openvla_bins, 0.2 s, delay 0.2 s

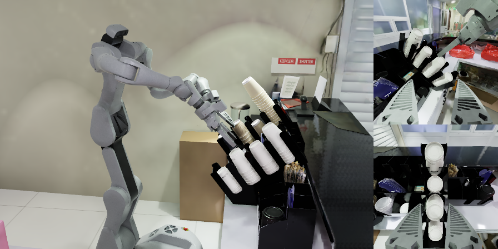R 227 80 1801, 68 72 17, -14 35 -93, 73. L 195 17 1987, 32 74 -59, -93 14 -34, 119. Base. Camera 1018, 0 -94 -34

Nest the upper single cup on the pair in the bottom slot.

160 107 115 127 128 124 159 128 128 128 128 128 128 255 128 128 128
